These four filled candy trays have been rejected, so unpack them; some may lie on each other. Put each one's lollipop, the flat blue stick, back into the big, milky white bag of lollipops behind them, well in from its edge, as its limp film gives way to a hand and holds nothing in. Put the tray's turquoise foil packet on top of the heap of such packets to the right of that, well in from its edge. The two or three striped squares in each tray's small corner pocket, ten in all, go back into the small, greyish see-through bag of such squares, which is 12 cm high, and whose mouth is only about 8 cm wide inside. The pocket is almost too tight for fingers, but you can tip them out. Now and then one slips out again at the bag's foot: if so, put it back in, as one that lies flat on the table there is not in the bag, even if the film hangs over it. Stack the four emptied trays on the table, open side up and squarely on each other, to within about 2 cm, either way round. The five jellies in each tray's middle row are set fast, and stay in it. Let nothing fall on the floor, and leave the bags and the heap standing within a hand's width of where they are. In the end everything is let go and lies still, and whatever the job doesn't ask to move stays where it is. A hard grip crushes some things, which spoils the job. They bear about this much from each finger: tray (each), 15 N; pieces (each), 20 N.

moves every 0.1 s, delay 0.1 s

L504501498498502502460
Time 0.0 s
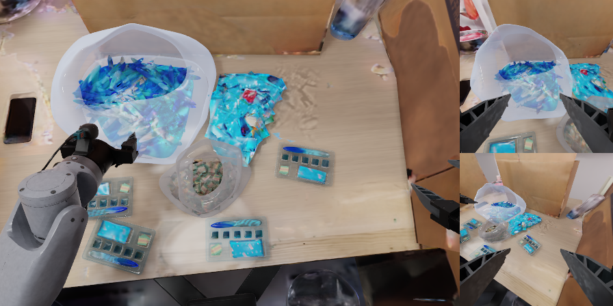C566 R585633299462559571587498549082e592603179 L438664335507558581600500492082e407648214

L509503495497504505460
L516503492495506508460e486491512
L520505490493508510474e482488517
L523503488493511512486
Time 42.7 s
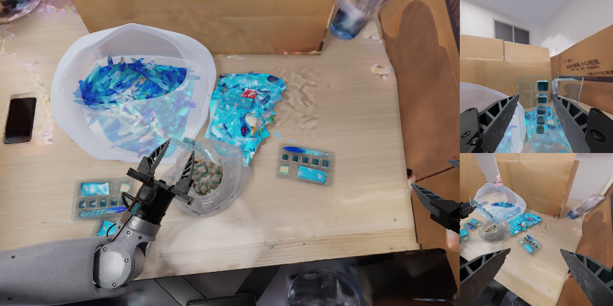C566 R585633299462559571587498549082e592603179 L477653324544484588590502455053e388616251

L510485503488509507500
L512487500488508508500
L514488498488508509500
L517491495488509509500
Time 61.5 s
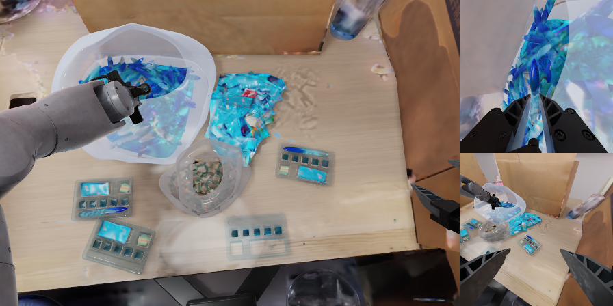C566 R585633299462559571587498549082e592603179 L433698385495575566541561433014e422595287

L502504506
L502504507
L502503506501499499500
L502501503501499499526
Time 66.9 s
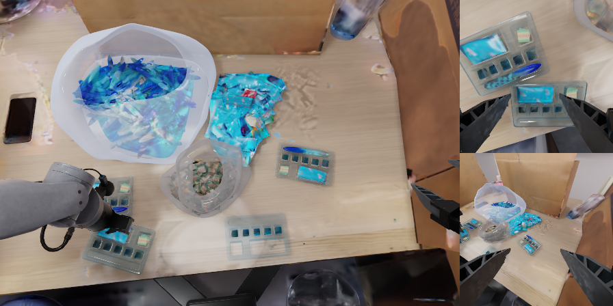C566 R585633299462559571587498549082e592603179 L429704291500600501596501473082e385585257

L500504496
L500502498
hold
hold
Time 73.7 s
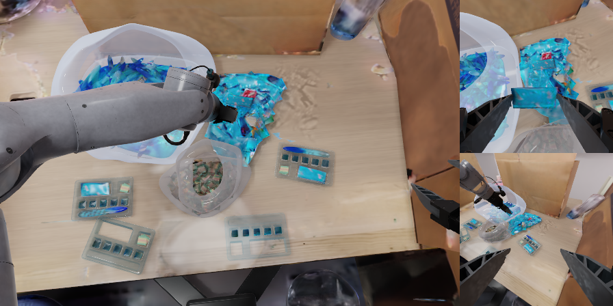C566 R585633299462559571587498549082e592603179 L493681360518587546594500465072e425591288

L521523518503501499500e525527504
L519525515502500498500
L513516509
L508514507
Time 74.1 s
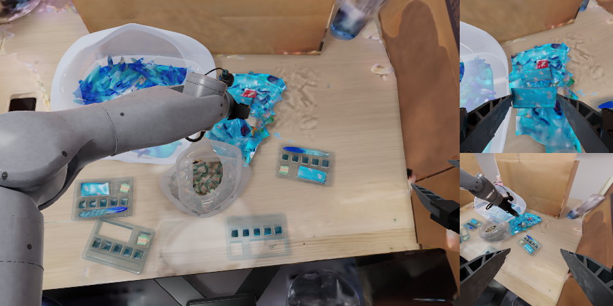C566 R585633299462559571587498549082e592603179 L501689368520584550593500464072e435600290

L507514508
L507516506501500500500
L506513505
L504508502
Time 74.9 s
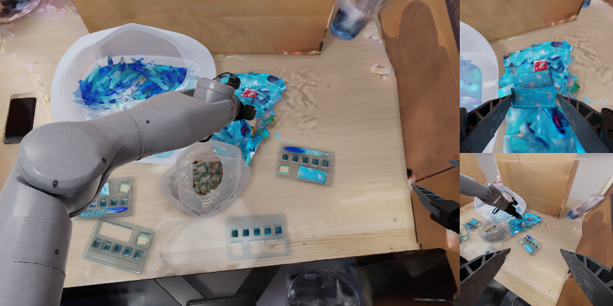C566 R585633299462559571587498549082e592603179 L505697372520583552593500464072e444606290

L503507502501500499500
L503507501
L502505500500500500514
L502502500500500500511
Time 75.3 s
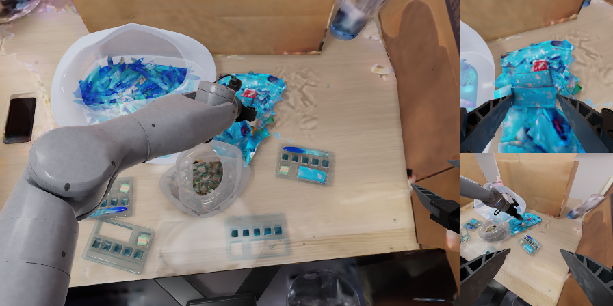C566 R585633299462559571587498549082e592603179 L506699373520583552593500464074e446608289

L501501499499500500507
hold
hold
hold
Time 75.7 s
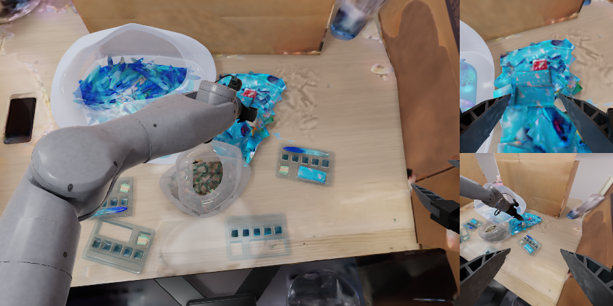C566 R585633299462559571587498549082e592603179 L506700373520583552593500464082e446608289

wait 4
L498495497
L495490494500498500500
L490482491499496499500
L489478487498495499500
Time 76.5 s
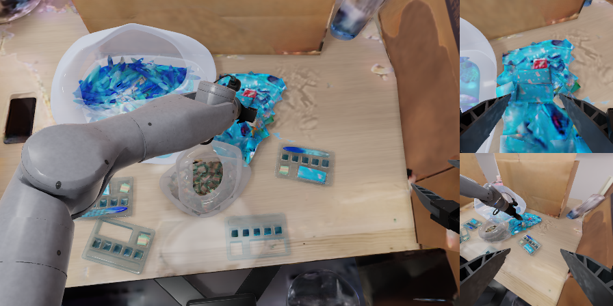C566 R585633299462559571587498549082e592603179 L505697371519584551594499466082e443606290

L486475486498493499500
L486474483498493498500
L483475481498492498500
L482477480498491498500
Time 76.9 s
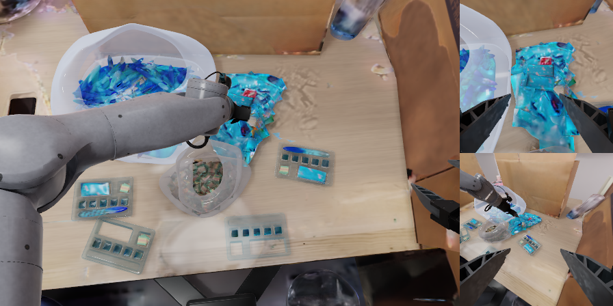C566 R585633299462559571587498549082e592603179 L499688364515585550597497476082e432600289

L482480478497490498495e471497491
L481483477496490498495e472500490
L481487475496489497492
L479489475496488497492
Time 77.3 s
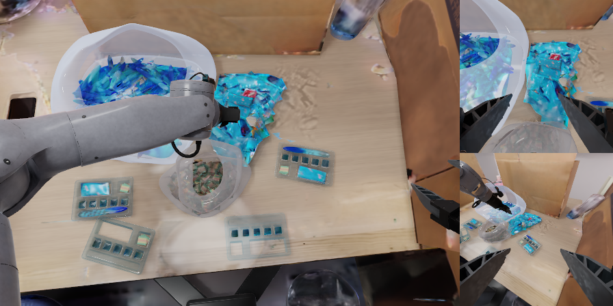C566 R585633299462559571587498549082e592603179 L491681355510587548599493492076e421598286

L479491474496487497494
L478493475496487498500
L479496473496487498500
L478498473496486497500
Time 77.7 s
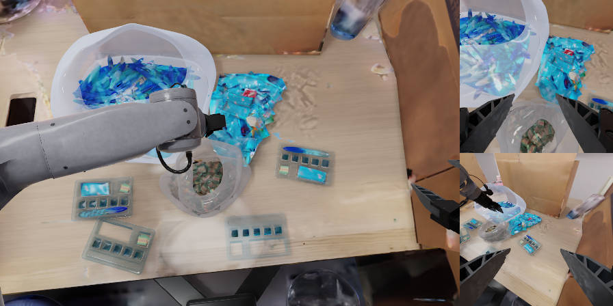C566 R585633299462559571587498549082e592603179 L482678344504590543599490512070e411598282

L478500473495487497500e479507485
L477500473495487498500e480507485
L479500472495486497500
L479500472495486497500
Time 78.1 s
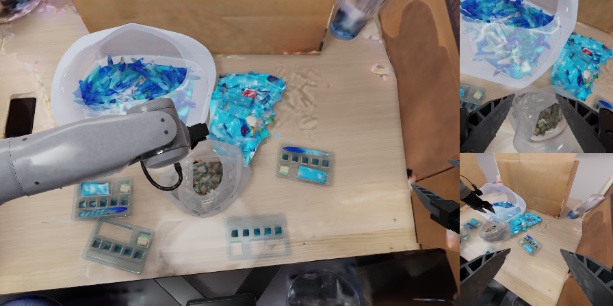C566 R585633299462559571587498549082e592603179 L472678333499593537594488533070e403599277

L477500473495486498500
L477500473495486498500
L478500473495486497500
L478500473495486497500
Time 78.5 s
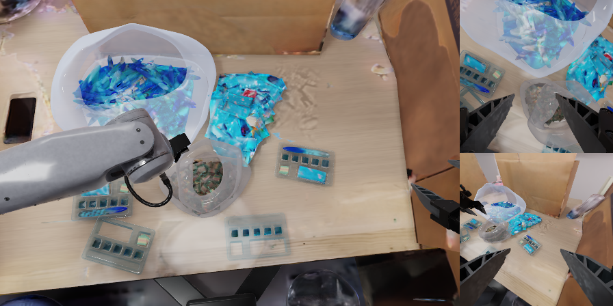C566 R585633299462559571587498549082e592603179 L463678322495595530584488553070e396599270

L477500472496486498500e483492481
L477500472496486498500e483491480
L477499473495487498500
L477500473495487498500
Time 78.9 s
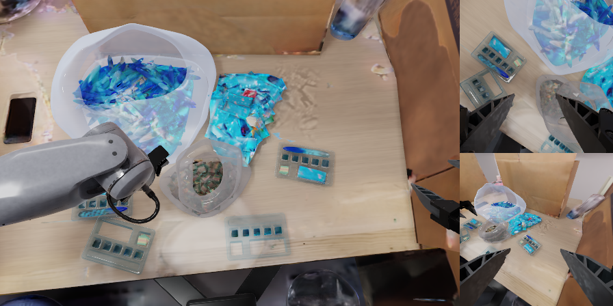C566 R585633299462559571587498549082e592603179 L454678311494597522570489570070e389597262

L477502473496486498500
L477504472495486498500
L478507473495487498500
L479510474496488498500
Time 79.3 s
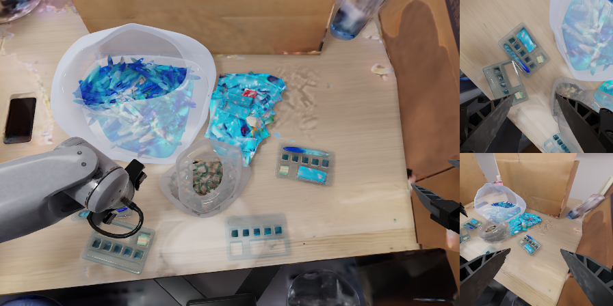C566 R585633299462559571587498549082e592603179 L444679300493599513554492584070e383597252

L480514474496488498500
L480517474496489498500
L481521476496491498500
L483523477496491499500
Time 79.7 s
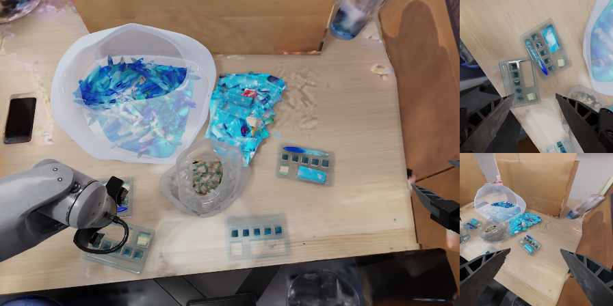C566 R585633299462559571587498549082e592603179 L436685291495600508540495591070e379597242

L484526479496492499500
L486526482497494499500e497509483
L490517487498496500500e499508487
L494515490498497500500
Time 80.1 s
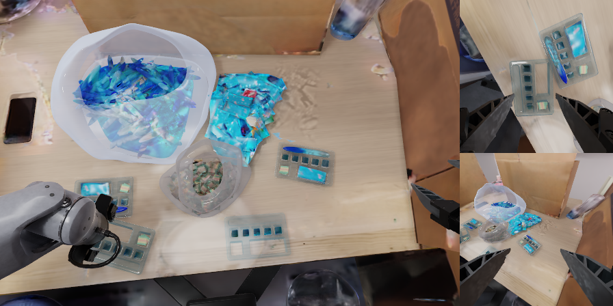C566 R585633299462559571587498549082e592603179 L431694284496600503531498595070e377599235

L494515493
L494515492499498500500
L495512492
L496507494
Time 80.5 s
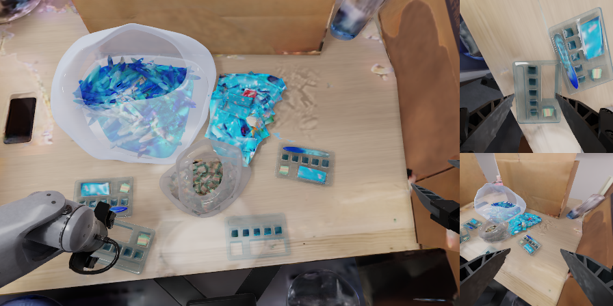C566 R585633299462559571587498549082e592603179 L429700281496600502529499596070e377601234

L496506496499499500500
L496506497
L496507496499498500500
L497507496e500506494
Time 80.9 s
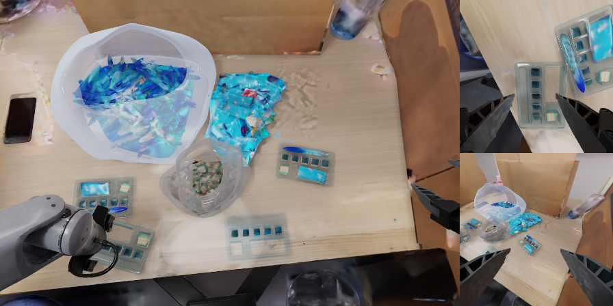C566 R585633299462559571587498549082e592603179 L428702280496600502527499596070e377601233

L497507496e500506494
L498506495
L498503497
hold
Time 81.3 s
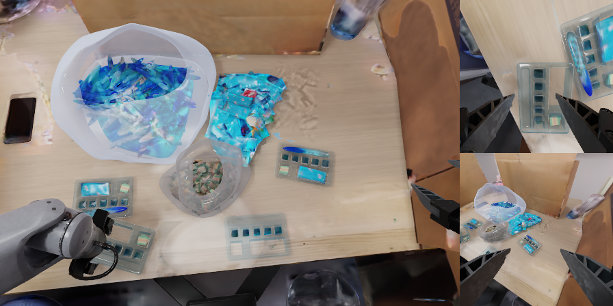C566 R585633299462559571587498549082e592603179 L427705279497600501526500596070e377603232

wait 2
L499503500
L499506500
L499507499
L499507498
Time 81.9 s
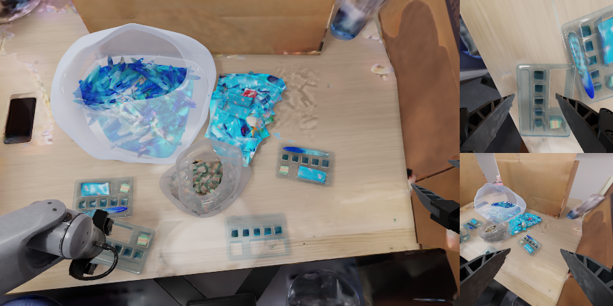C566 R585633299462559571587498549082e592603179 L426706279496600501526500597070e377603232

L500508499
L500508499
L500505499
L500503499
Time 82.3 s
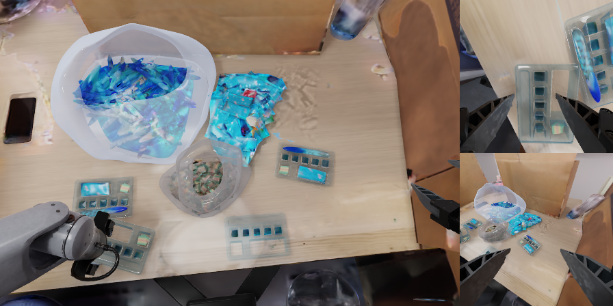C566 R585633299462559571587498549082e592603179 L426709279496600501526500597070e377605232

L501502500
L501502500e501506496
L500502500500501500495e501505496
L501501498500501499495
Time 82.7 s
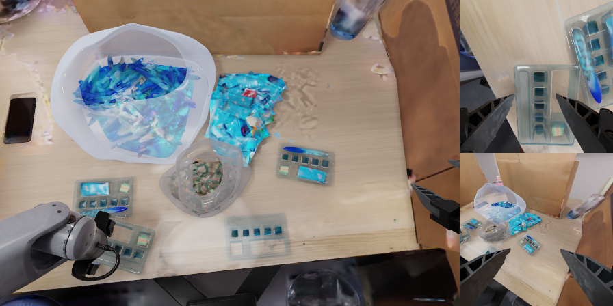C566 R585633299462559571587498549082e592603179 L426710279496600501527500596068e378606232

L500500499500500500492
L500500499499500500492
L501500499499500500492
L500500501500500500492
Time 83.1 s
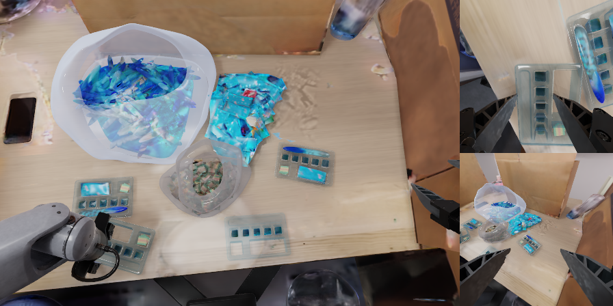C566 R585633299462559571587498549082e592603179 L426710278497600501527500596058e378606232

L500500501500500500492
L500500500500500500492
L500500500500500500495
L500500500500500500495
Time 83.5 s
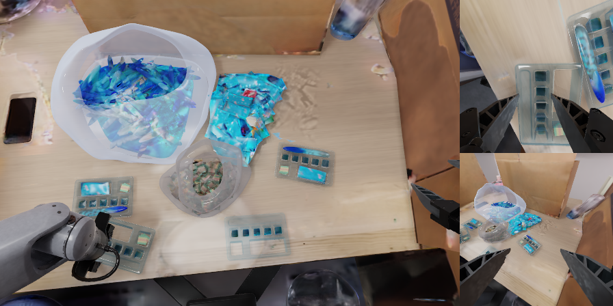C566 R585633299462559571587498549082e592603179 L426710278497600501527500596054e378606232

L500500500500500500506
hold
hold
hold
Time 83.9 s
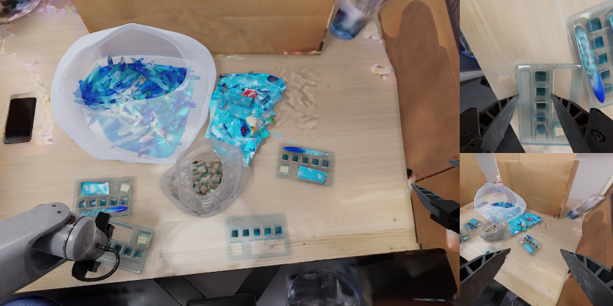C566 R585633299462559571587498549082e592603179 L426710279497600501527500596053e378606232

L500494500
L500487499
L501480505502504502500
L502476511504508504500
L505474519505512506500
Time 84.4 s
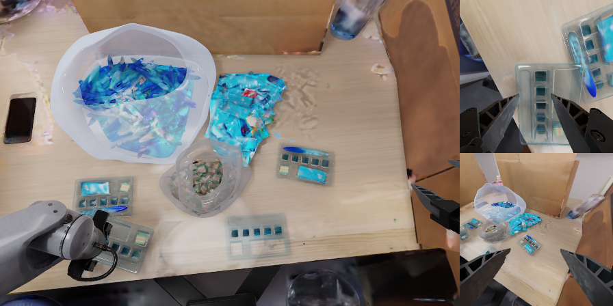C566 R585633299462559571587498549082e592603179 L426704279494600502531500595053e377604231

L505474522506515507500
L508475525506516507500
L507476524506516507500
L508475524506516507500
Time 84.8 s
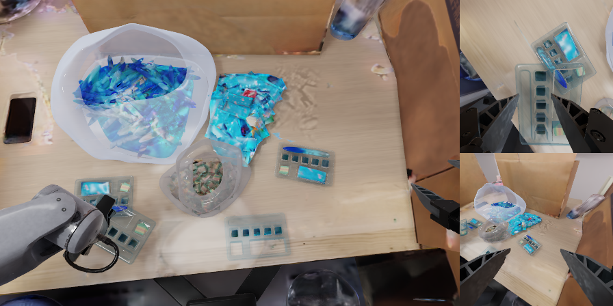C566 R585633299462559571587498549082e592603179 L427694288485598512550497586053e378604236

L507475523506516508500
L508476524506516508500
L508476523506516507500
L508476524507516507500
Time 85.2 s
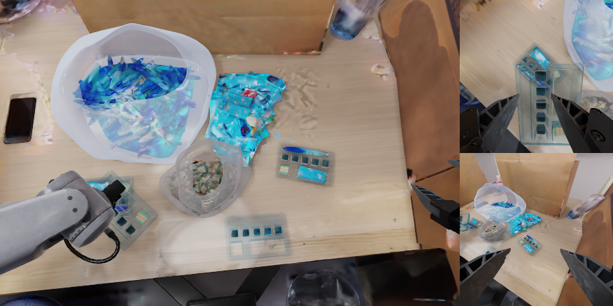C566 R585633299462559571587498549082e592603179 L430684298478594525570498572054e379604241

L508477524508515508500
L511478525509514507500
L513480525510514506500
L513481526511513506500
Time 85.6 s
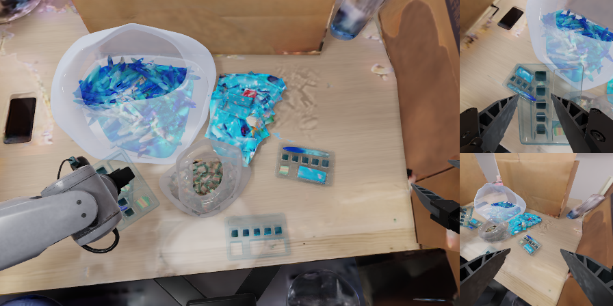C566 R585633299462559571587498549082e592603179 L433675309475587542584498555054e381603246

L515483525511513506500e504494513
L516483525512513505500e504494513
L515483526512512505500
L515484524512512505500
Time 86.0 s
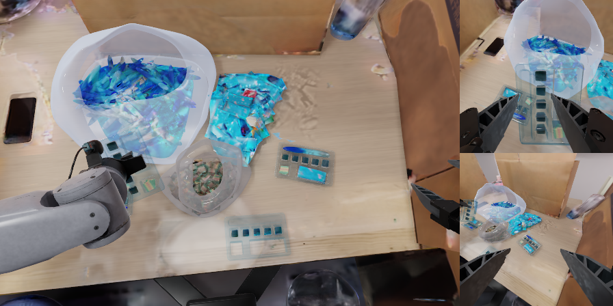C566 R585633299462559571587498549082e592603179 L439667320477576561593497538054e382602250

L516485524513512505500
L517488518512512505500
L518490514512513504500
L520493507512513502500
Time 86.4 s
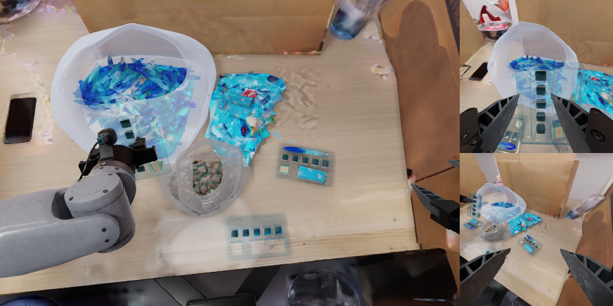C566 R585633299462559571587498549082e592603179 L446660330486560579598498520054e383602252

L521496500512512501500
L523499493512513500500
L524502489511513500500
L524503488511512499500
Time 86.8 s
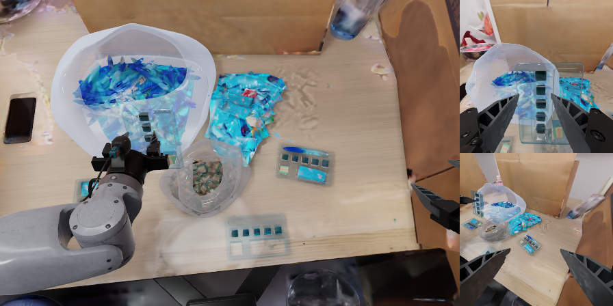C566 R585633299462559571587498549082e592603179 L455657331501542591600497500054e383604250

L525503488511513499500
L523504488511513500500
L521503489511512500500
L512504493505507500500
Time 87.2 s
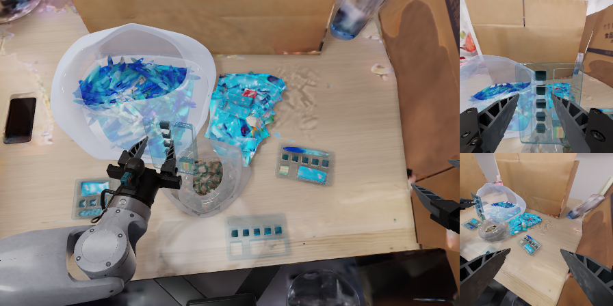C566 R585633299462559571587498549082e592603179 L466656326520524595598498480054e383607248

L510505493507506499500e502511496
L514501494513507498500e504515497
L508507494507504499500
L505507495509502497500
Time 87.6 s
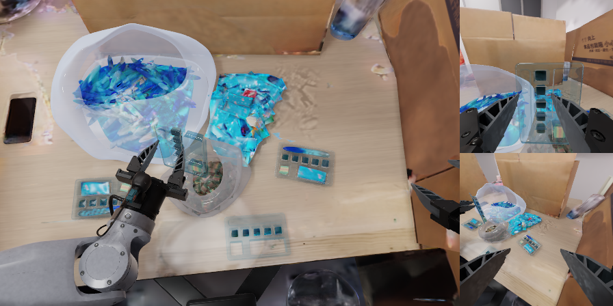C566 R585633299462559571587498549082e592603179 L471656324530511595595500470053e384612247

L504504495515502495500
L503510497515502496500
L502508502516501496500
L501506504516500495500
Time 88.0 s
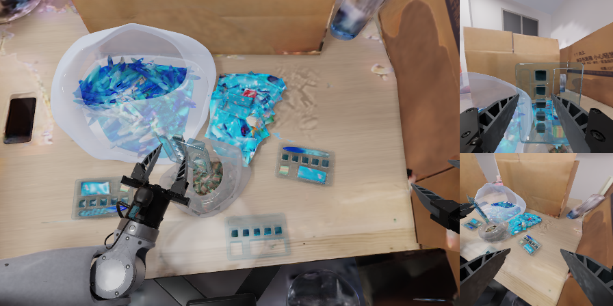C566 R585633299462559571587498549082e592603179 L473656323533487594594500467054e388619249

L502506504516499494500
L502507504517499494500e522536493
L502509503517500495500e524538487
L498510501512499496500
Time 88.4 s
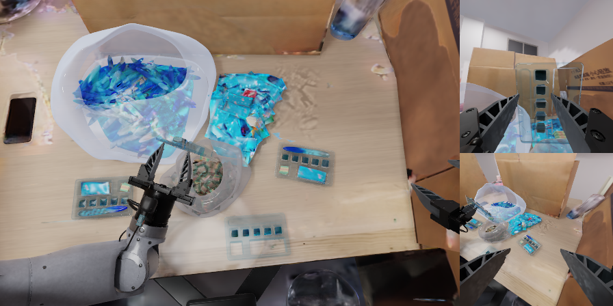C566 R585633299462559571587498549082e592603179 L474657324531460586594500466054e396631249

L498508500509499497500
L500504500504499498500
L500503501e503507491
Le501505492
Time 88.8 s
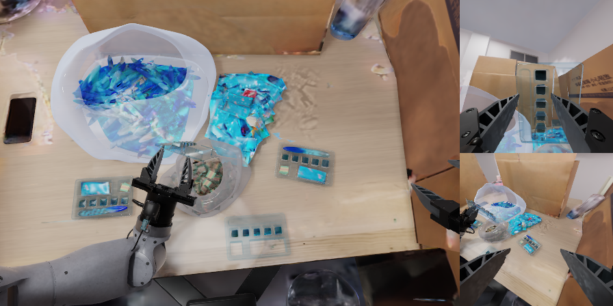C566 R585633299462559571587498549082e592603179 L473659325529450582594500467054e402638247

L498501500
hold
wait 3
L501499501497502502500
L502497501494503503500
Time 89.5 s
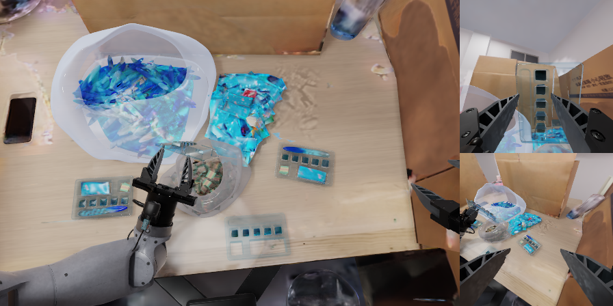C566 R585633299462559571587498549082e592603179 L473660325528451583594500467054e401638245

L503493502491504504500
L505492502488505505500e478477497
L505489502487507506500e476472495
L504489502486507507500
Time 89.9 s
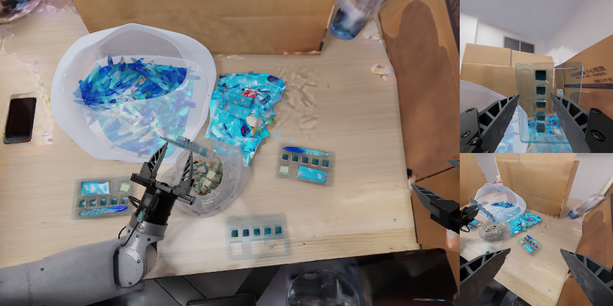C566 R585633299462559571587498549082e592603179 L475659326537468587592501461054e394631246

L505488502486507507500
L507488500486507507500
L509489499487507508500
L510490497487508508500
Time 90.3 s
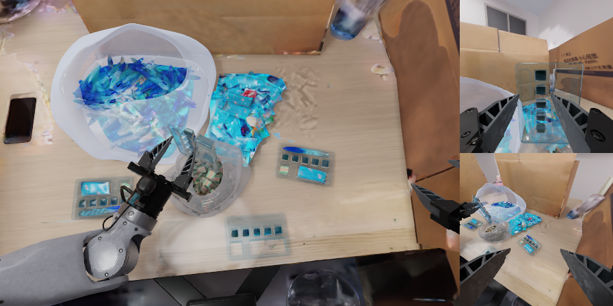C566 R585633299462559571587498549082e592603179 L478656326548493587587501452054e385618244

L511491496488508509500
L512492495488508509500
L515493493489509509500
L516492492490509509500
